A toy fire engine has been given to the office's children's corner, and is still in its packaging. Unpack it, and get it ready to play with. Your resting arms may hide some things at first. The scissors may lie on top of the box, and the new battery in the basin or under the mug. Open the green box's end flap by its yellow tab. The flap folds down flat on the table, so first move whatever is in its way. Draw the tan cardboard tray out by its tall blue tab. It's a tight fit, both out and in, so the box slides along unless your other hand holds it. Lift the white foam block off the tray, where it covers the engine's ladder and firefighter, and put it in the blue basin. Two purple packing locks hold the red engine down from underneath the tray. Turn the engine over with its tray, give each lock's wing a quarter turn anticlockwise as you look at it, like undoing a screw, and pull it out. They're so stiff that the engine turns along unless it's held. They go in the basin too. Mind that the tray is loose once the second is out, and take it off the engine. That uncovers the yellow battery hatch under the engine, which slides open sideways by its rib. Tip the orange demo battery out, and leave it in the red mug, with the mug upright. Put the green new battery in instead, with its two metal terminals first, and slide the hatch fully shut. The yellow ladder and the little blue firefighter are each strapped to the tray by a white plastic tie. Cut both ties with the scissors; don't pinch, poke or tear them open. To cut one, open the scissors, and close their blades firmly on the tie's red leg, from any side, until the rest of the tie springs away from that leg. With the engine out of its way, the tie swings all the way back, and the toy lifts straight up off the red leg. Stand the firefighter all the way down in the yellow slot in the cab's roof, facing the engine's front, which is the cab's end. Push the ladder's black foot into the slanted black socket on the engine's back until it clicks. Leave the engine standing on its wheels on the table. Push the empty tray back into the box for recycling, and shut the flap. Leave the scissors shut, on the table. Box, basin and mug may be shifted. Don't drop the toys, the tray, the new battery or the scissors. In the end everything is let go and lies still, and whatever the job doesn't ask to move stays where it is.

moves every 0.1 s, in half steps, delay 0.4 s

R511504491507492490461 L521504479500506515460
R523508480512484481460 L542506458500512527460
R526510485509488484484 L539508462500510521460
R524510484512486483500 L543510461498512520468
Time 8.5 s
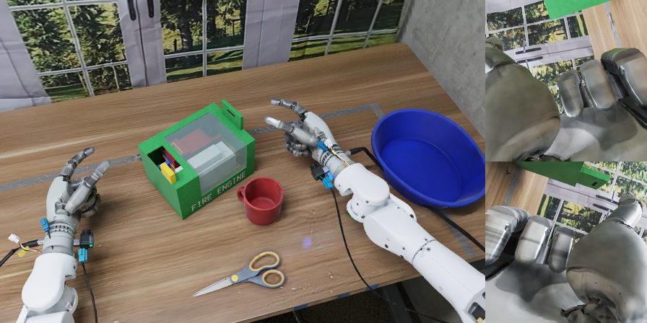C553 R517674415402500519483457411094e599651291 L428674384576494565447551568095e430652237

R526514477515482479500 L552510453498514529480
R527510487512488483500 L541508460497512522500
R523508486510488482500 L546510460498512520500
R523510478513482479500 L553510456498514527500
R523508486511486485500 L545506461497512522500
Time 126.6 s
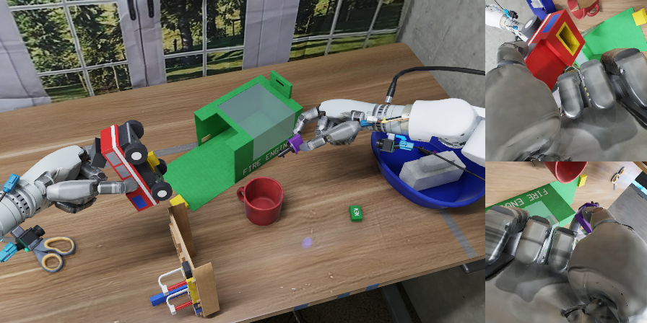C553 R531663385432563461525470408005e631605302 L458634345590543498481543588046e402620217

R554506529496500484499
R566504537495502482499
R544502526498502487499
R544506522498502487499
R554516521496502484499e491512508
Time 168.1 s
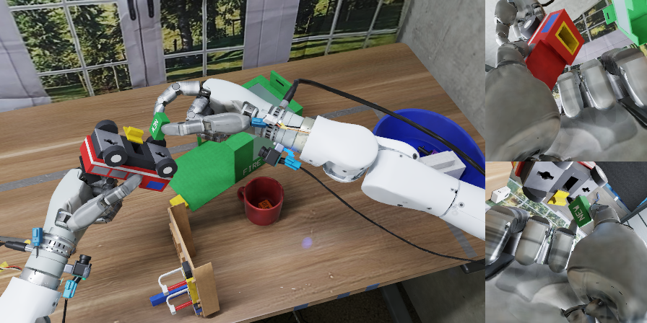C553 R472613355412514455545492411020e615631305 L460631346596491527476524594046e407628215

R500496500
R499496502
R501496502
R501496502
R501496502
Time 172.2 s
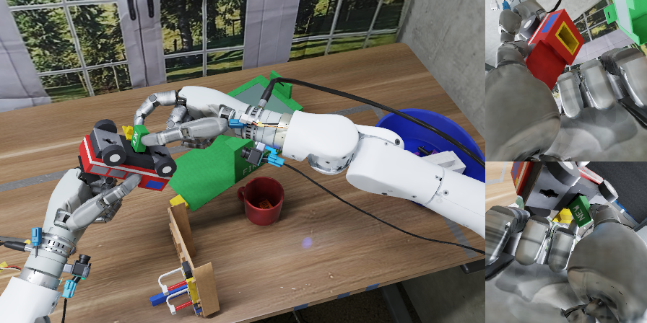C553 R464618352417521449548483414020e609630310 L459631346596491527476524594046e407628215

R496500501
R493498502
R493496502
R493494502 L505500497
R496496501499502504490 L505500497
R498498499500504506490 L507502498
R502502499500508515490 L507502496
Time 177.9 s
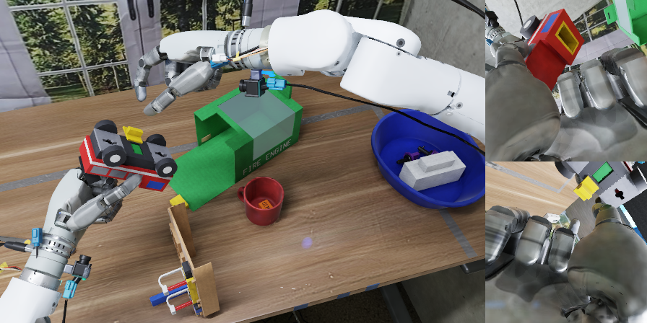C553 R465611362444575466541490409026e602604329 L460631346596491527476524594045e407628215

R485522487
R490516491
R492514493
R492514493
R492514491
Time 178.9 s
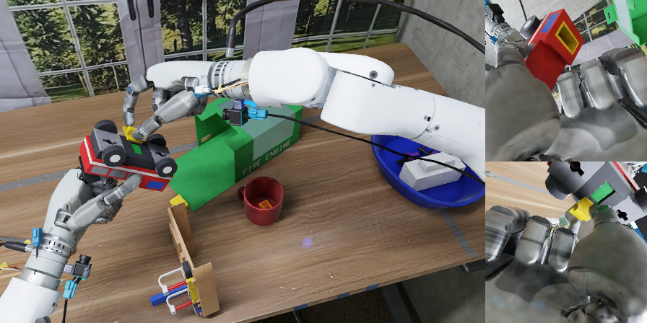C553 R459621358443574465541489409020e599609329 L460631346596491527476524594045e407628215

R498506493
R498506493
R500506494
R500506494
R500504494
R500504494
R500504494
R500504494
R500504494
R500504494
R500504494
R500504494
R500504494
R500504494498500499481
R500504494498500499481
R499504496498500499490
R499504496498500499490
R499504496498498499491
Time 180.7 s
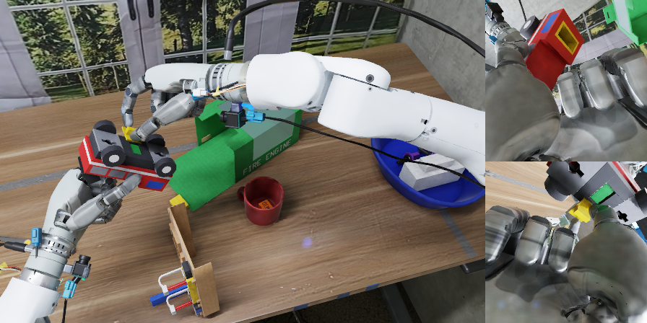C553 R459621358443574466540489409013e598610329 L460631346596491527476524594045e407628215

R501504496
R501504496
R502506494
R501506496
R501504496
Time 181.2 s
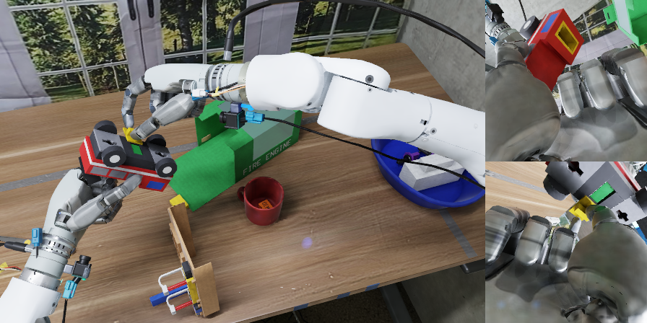C553 R459621358442574466540489409013e598610329 L460631346596491527476524594045e407628215

R501506496
R501506496
R501506496
R502506494
R501506496
R501504496
R501504496
R501506496
R506504487
R508502480
R509502476
R511502476
R511502476
R508502480
R507502483
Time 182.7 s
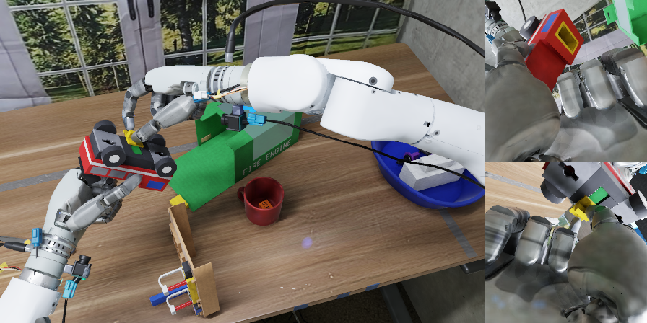C553 R459621356443574466541489409013e599610329 L460631346596491527476524594045e407628215

R507502483
R508502481
R510502482
R507502485
R502504488 L495502503
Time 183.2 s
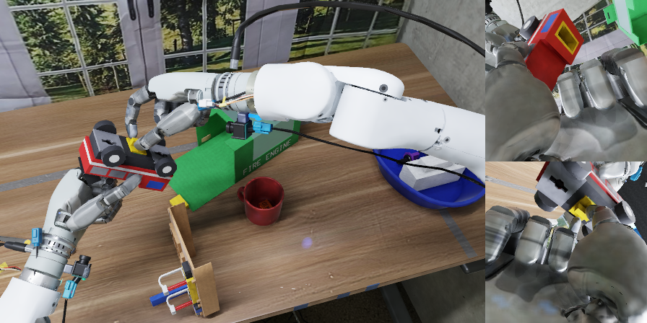C553 R461620351443574465541489409013e601611327 L460631346596491527476524594045e407628215

R501504490 L493504504
R501504490 L493504504
R501504490 L494504505
R501504490 L494502505
R501504490 L494502505
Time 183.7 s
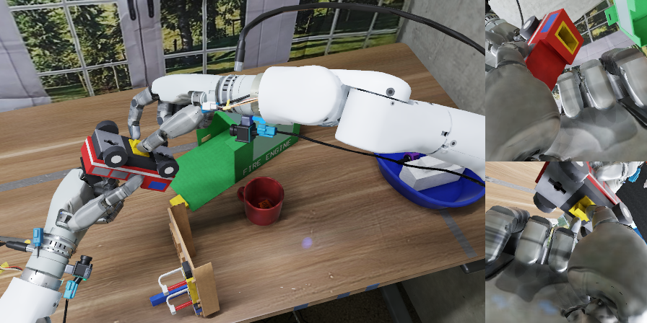C553 R462620351442574466540490409012e602611327 L461630346596491526477524594045e407628215

R501504490 L493502504
R501504490 L493502504
R499504489 L494502505
R499504489 L494502505
R501504490 L493502504
R501504490 L493502504
R499504489498498499515 L493502504
R499504489498498499515 L493502504
R499504489498498499510 L493502504
R500502492 L497500503
R500502492
R500502492
R499502491
R499502491
R500502492
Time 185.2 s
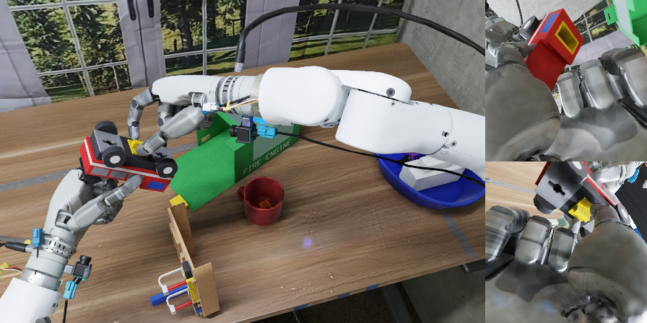C553 R463620350442574466540489409022e602611327 L460631346596491527476524594045e407628215

R507492498
R516480503
R527462514
R536448528
R523456526 L470524503492500514490
R508474521505504504500 L451542502483504528490
R502488515 L458532502487502523490
R502490513 L462532501487502523490
R502490513 L454544501483504528490e487464496
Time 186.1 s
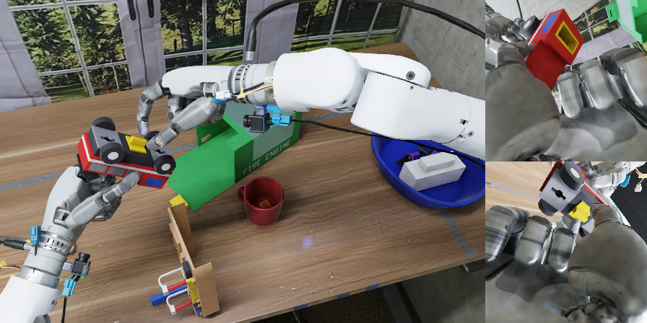C553 R468615351444574463542487410022e605608326 L458631347596494527475525594045e406626215

R502490513 L460532502487504523490e496484493
R502490513 L457528504489502524490
R502490513 L451540504485504529490
R501492511 L461532503487502521490
R500494506 L461528505487502523490e500496500
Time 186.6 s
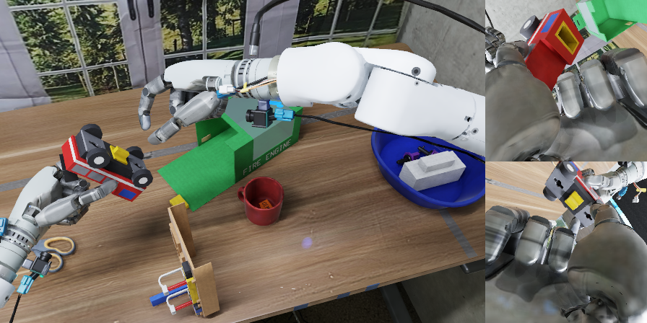C553 R468615351444574463542487410022e606607326 L447638348596516525472529591045e401616215

R501496504 L454540507484502531490e499500502
R501496504 L460526507490500520490
R501496504 L462524507489500522490
R501498504 L455538509482502530490e498500514
R501498504 L443546514479502535490e499508518
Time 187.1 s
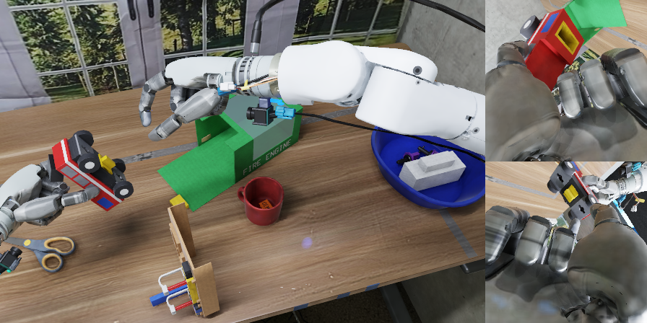C553 R468614352443574464541488410022e606607326 L437645349590539519467533589045e399611216

R499498504 L445536517481500534490
L446532519483500537490
L451540516481502536490e498512535
L455544518481502534490e501522538
L458540521482500532490
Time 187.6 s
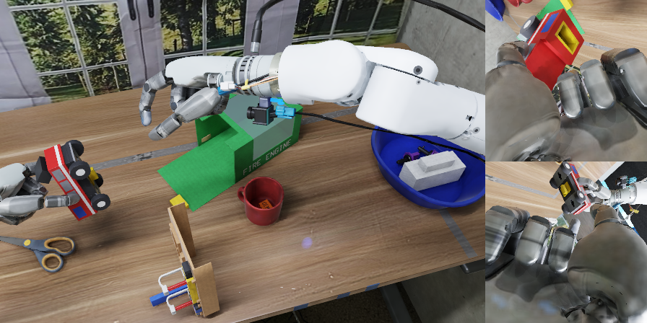C553 R468614352443574464541488410022e606607326 L424655353575565511457535584045e398611220

L460538521481500534490
L462538522481500536490
L468540522479500533490
L475538522479500533490e508518557
L477538522479498533490e511518560
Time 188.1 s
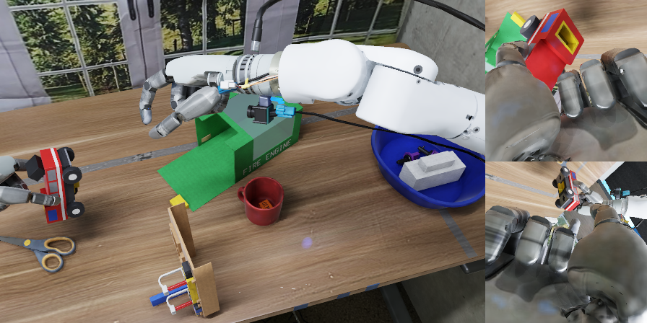C553 R468613353443574465541488409022e606607326 L411665357550587499446532578045e398612230

L478540523479498533490
L480540523479498533490
L482540524479498533490
L485538523479498533490
L485538521477498533490
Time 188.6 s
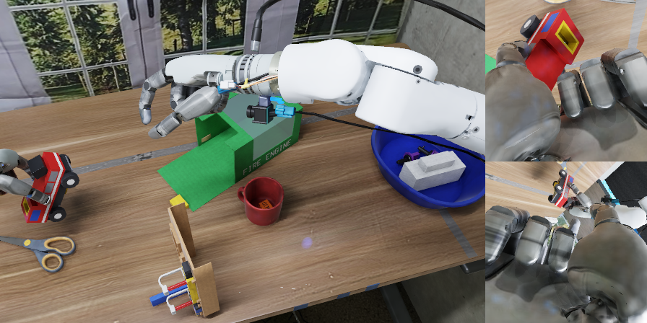C553 R468613353443574465541488409022e606607326 L402673362524596485437527572045e399615242

L489538522477496535490
L491538522477496535490
L496536522477496535490
L494534519477494535490
L496532520477494535490
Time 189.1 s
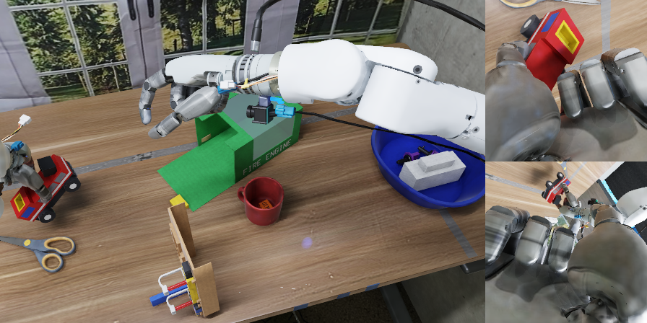C553 R468613353443574465541488409022e606607326 L396682369492594467427517566045e406617262

L497530518477494535490
L497530516477494533490e584488582
L498528514478492531490e597488580
L494524506487496523490
L492522500494498513490
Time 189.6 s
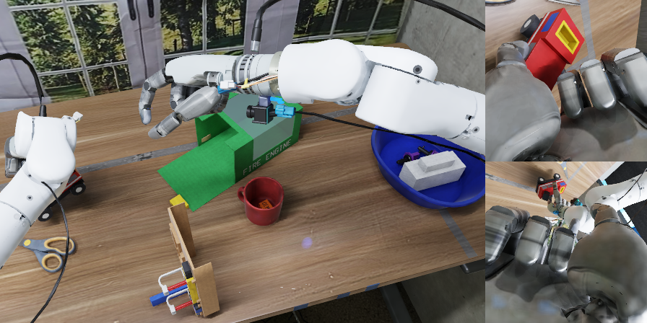C553 R468613353443574465541488409022e606607326 L395689375470582452421507561045e417617280

L488524492496498507490
L496526493
L500526492
L499524491
L497522491
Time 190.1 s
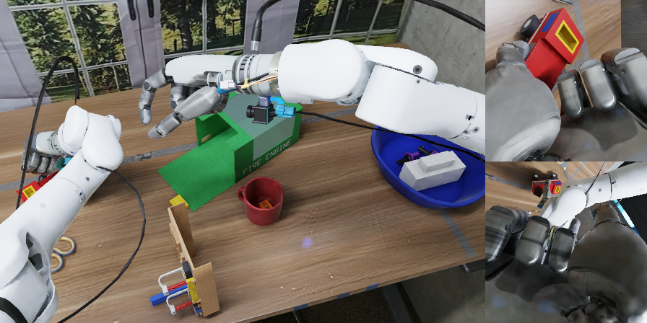C553 R468613353443574465541488409022e606607326 L395695378459570442418499557045e434616293

L499522491
L499516491
L500512492
L501512490
L501512490
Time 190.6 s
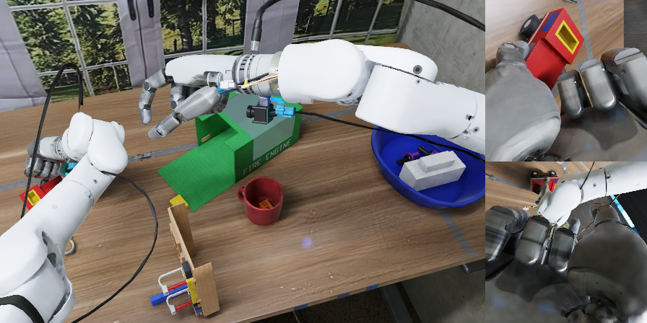C553 R468613353443574465541488409022e606607326 L395698379458570442418499558045e438617294

L501512490
L501512490
L501512490
L501512490
L501512490
L501512490
L501512490
L501512490
L501512490
L502508494496500499535
L501504498496500499535
L501504496498500499527
L498496499499498502505
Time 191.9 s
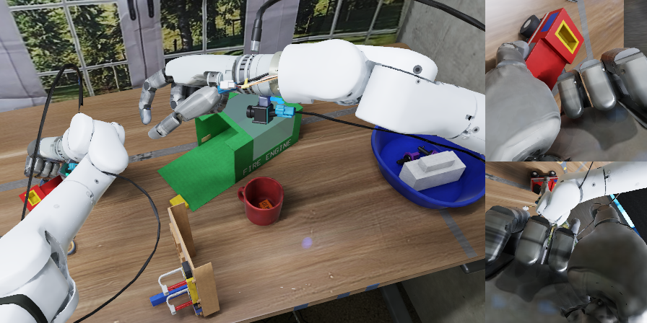C553 R468613353443574465541488409022e606607326 L395698379458570442418499557045e439617295

L504488507
L510478516
L518460529502500499500e519476518
L523450534
L520450517511498491500
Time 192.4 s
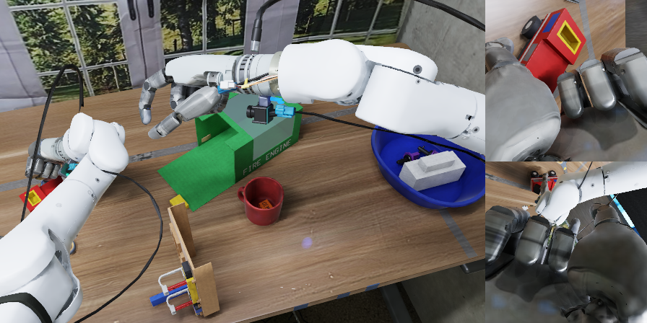C553 R468613353443574465541488409022e606607326 L395699378459569441418500557073e440617296

L518456497518496481500
L511462476525494472500e367502430
L529470473528498471500
L541476469528500471500
L545482461526500470500
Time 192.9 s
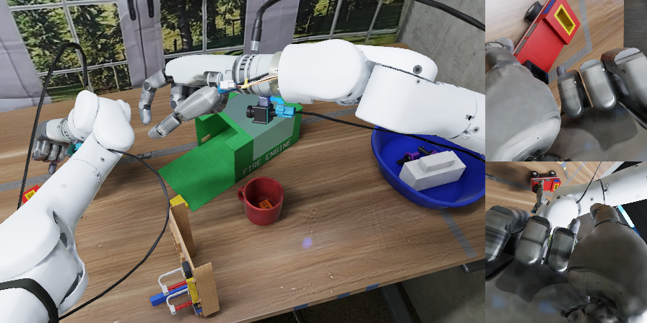C553 R468613353443574465541488409022e606607326 L399688383465576445417502555074e437613295

L551486457528504471500
L556488452528506471500e439516406
L561496445525506472500e450518403
L558498447524506476500
L544504459516506482500
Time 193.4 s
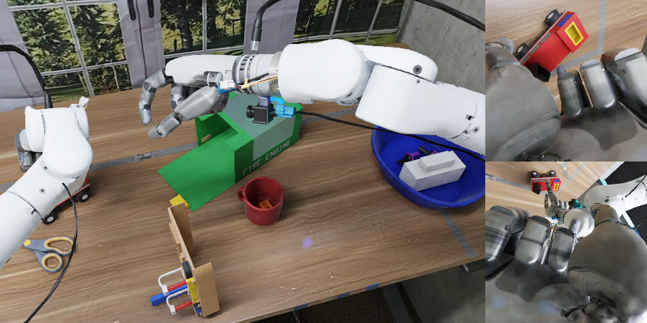C553 R468613353443574465541488409022e606607326 L407682377486592464417509555074e415615278

L541510456515506484500
L548508452520508481500
L544512451515508484500
L544516446513508485500
L548514446516510482500
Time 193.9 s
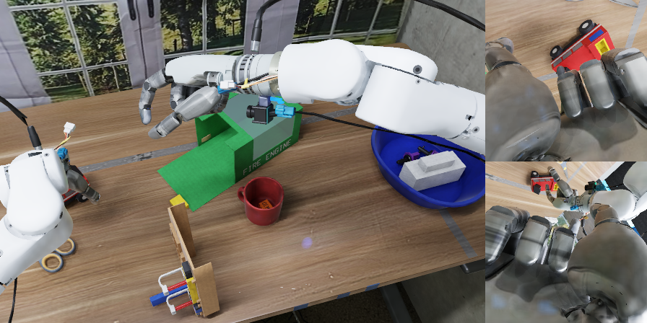C553 R468613353443574465541488409022e606607326 L419680367504599484423513562074e405620256

L546518445513510483500
L541520441513510483500
L544522438515512484500
L538526436513512485500
L537530434513512485500
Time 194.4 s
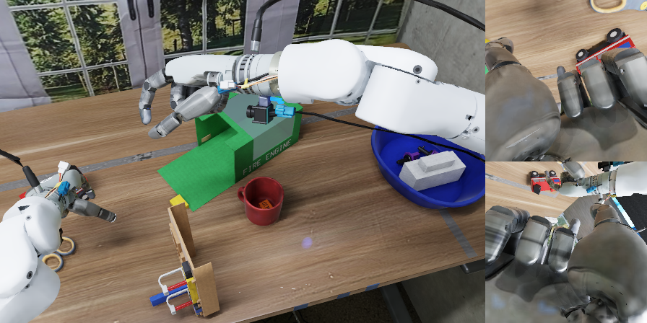C553 R468613353443574465541488409022e606607326 L431681357519598499430514570074e403624236

L536530431513514483500
L533532433511514485500
L523536430511512485500e522496427
L523536432511514485500e527506431
L518538432508512486500
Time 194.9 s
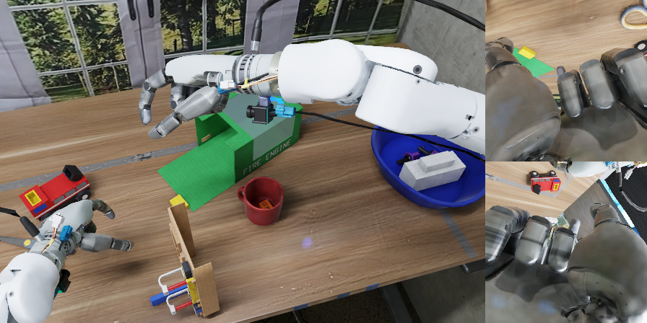C553 R468613353443574465541488409022e606607326 L442683345534593512441511580074e403621216

L507528456502506492500
L505524464502504492500
L505518468506506494500
L505524464504506493500
L505522470502506494500e513510483
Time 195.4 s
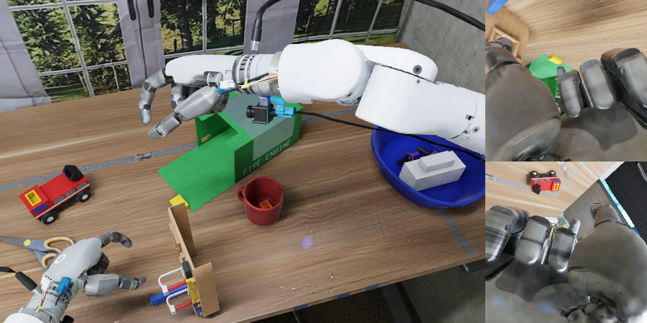C553 R468613353443574465541488409022e606607326 L449689330547586517452509587074e407620200

L503518476501504496500e512512487
L502514480501502496500
L501512482501504496500
L503514482501504496500
L503516482501502496500
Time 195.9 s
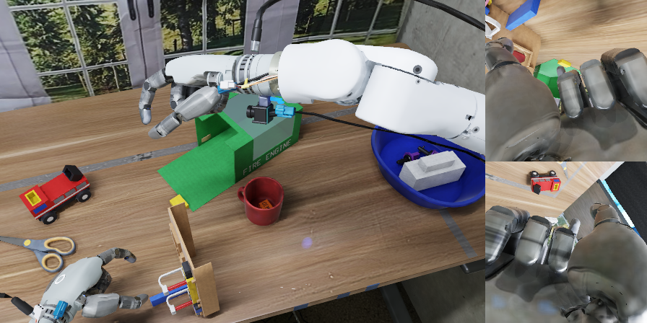C553 R468613353443574465541488409022e606607326 L451691324553582519457507590074e409620197

L505514483
L504514487
L502510492
L502508494
L502508494
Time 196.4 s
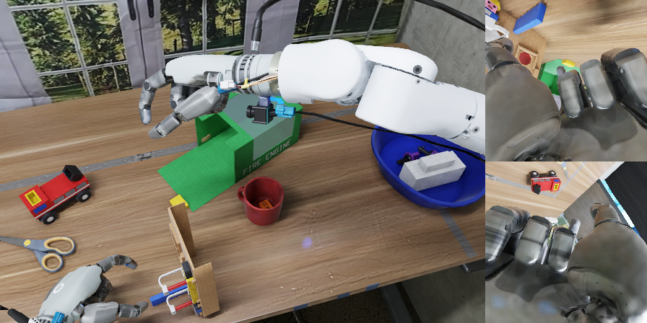C553 R468613353443574465541488409022e606607326 L451692321556580520459506591074e410621196

L502508494
L502508494
L502508494
L502506494
L501506496
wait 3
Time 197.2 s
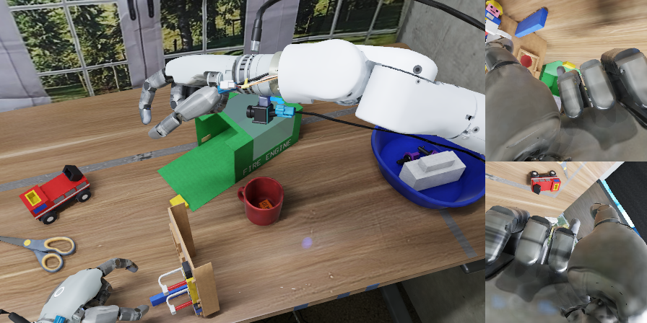C553 R468613353443574465541488409022e606607326 L452693320556580520459506591074e410621195

hold
L515520507501502504460
L528536511500500508460
L531536509500498506483
L529524509
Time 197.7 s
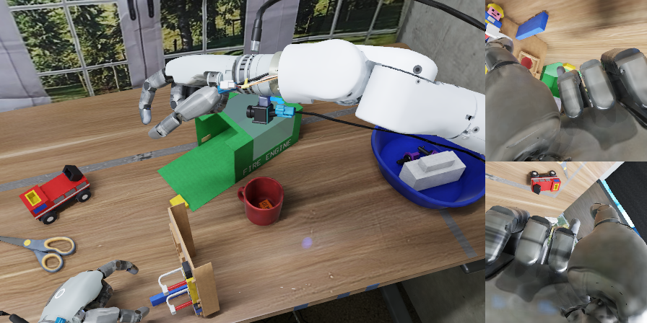C553 R468613353443574465541488409022e606607326 L452693320556580519459507591074e411622195

L522520509
L516520509499500502500
L510516507
L509512505
L507512504
